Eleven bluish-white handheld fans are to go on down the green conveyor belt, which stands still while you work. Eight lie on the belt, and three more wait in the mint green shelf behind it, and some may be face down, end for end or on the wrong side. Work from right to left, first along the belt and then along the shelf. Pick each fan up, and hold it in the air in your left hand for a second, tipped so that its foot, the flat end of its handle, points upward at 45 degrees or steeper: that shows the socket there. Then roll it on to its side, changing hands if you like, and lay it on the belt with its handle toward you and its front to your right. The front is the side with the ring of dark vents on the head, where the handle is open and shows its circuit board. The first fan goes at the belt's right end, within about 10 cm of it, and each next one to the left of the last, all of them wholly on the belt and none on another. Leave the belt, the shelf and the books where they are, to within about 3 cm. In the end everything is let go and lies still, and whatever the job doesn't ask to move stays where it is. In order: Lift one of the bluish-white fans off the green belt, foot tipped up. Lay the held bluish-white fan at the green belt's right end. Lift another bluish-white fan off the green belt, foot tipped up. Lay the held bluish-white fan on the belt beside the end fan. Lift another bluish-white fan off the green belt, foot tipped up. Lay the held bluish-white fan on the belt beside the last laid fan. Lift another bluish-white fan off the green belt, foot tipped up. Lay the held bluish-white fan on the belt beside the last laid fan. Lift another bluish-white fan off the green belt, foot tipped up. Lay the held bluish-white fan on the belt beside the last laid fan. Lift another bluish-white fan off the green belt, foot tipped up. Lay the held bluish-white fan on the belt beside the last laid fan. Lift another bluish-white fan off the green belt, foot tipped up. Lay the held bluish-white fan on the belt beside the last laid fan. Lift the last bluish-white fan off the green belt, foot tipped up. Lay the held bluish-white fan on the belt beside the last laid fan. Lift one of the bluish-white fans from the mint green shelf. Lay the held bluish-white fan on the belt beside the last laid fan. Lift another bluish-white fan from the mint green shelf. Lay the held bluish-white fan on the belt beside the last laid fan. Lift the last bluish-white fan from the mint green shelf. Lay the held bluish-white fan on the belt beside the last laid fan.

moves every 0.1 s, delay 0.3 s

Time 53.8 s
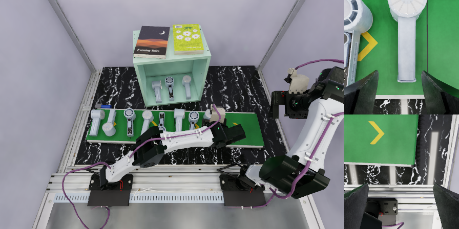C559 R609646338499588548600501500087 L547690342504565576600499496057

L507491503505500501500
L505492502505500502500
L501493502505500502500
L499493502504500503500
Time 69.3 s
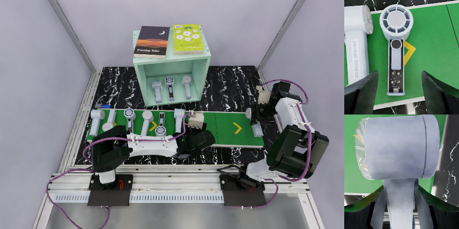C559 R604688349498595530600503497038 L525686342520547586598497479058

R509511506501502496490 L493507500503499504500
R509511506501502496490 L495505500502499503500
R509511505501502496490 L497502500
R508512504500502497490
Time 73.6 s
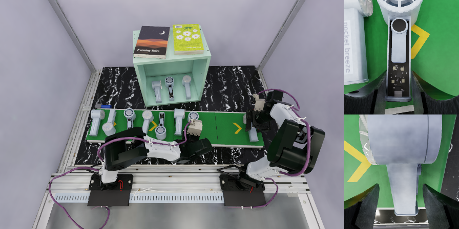C559 R605699346500597525600503491058 L521701341514547587598508480030

R458478482492510511500 L495454500501507508490
R458477484492510511500 L494466499501508510490
R457474487493510511500 L494471500502508510490
R451470488493510512500 L495471499502510509490
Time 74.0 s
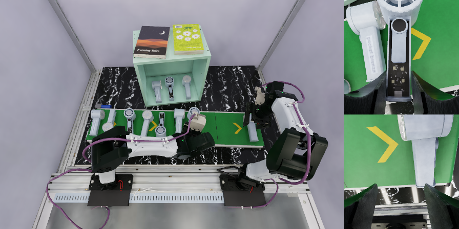C559 R595686345496597522598508482063 L520686340515550585595517474030

R459474490495508510500 L498469500502508505490
R459474488493509511506 L499467500503509505490
R458473487492509512506 L497467500503509506490
R452470487490509513500 L496468499503510509490
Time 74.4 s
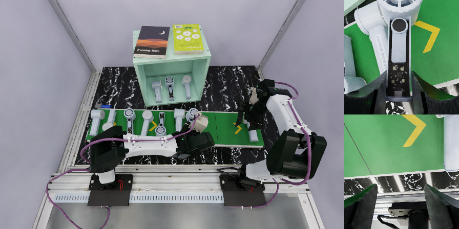C559 R584683342489598515595515473063 L516685339513554583589531467030

R448469487488509514500 L494468498502511511490
R448470486486509515500 L494468498502512512490
R452474486484509515500 L495467498502511510490
R453475486482509515500 L496466498503512511490
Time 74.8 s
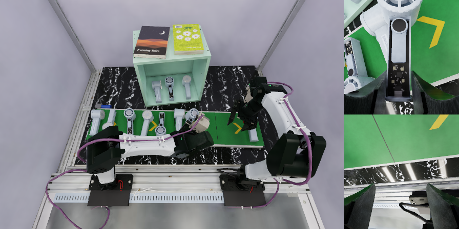C559 R573677341482598510591521465068 L514684339513555582582541460030

R452473486481509515500 L496465498503512511490
R457474487483508514500 L497466499503511510490
R455472487483508514500 L496466498503512511490
R454471487481508515500 L494465498503513513490
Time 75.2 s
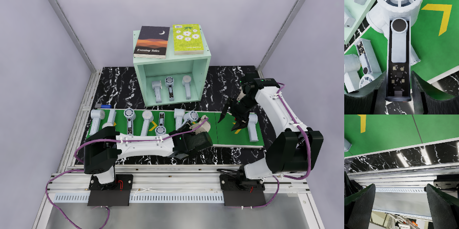C559 R560672339471596501585527455068 L511682337512558581569553452030

R463475488484506512500 L496467498502511510490
R462475489483506513500 L496465498502512511490
R463474488482507513500 L496465498502512513490
R459471490481507514500 L494463497503514516490
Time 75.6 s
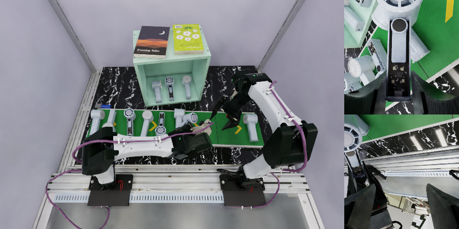C559 R548667338460591491579530446068 L508680336511560580554564445030

R458470490480507514500 L493463496503515518490
R461471490481506513500 L492463496503516519490
R464472490481506513500 L491463497503516519490
R467473491482506512500 L491462497503516520490
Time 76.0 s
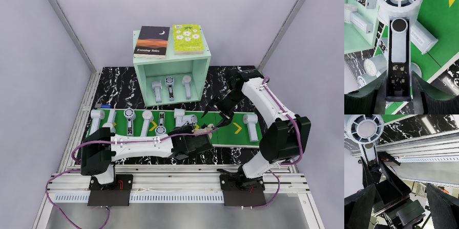C559 R538663338450585483572530437068 L506676335509562578535571440030

R469473492482506511500 L491461497503516520490
R471474492483505511500 L492461496503516520490
R473474492484504510500 L491461496504516520490
R475476492485504510500 L491462496504516521490
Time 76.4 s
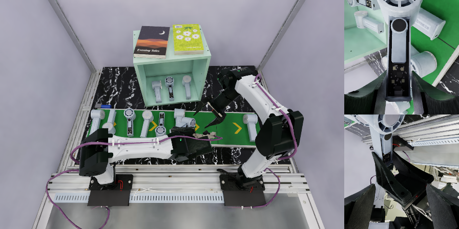C559 R529659338442577475566527430068 L504673334506563577509577436030

R477476493486504509500 L491461497504516521490
R478477493486504509500 L491460498505516521490
R479477494487503508500 L491459498505516521490
R480479495489503508500 L491459498506516522490
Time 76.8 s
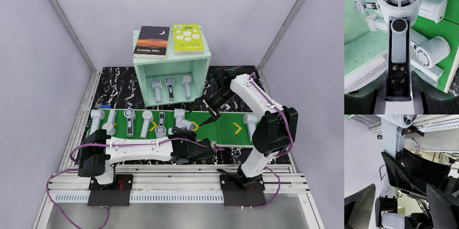C559 R523656338435570470561523424068 L502669331504565576481575437030

R481480496490502508500 L491458498506516522490
R484484495492502507500 L492457499507515522490
R485487496494501506500 L492458500507514520490
R487489496495500505500 L492462501507511516490
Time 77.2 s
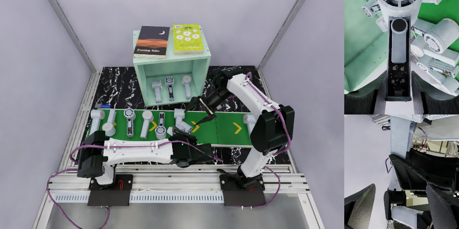C559 R518653337431565467557519420068 L501665329501566575455568442030

R490491493496499504500 L493465501507510514490
R492493491496499503500 L493466501507509512490
R493494489496498502500 L494466501507508512490
R494494489496498502500 L497468501506507507490
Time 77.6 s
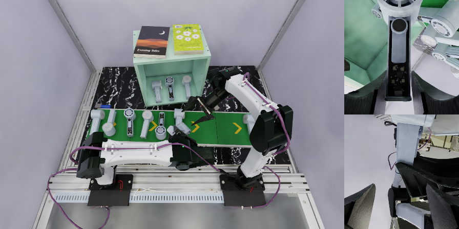C559 R515652337430562466555518419068 L501660328500565576436558450030

R495494490495498502500 L499470501506505503490
R496494491495499502500 L499474502506503501490
R497493491495499502500 L498476502506502500490
R497493491495499502500 L497476504506501499490
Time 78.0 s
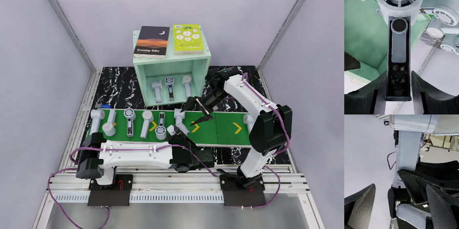C559 R514653337430562465556518419068 L501657327499565576427551455030

R497493491496499502500 L496477504506501499490
R497494492496499502500 L496477504506501499490
R498495494496500502500 L496477504506501499490
R499496495497500501500 L496479504505500499490
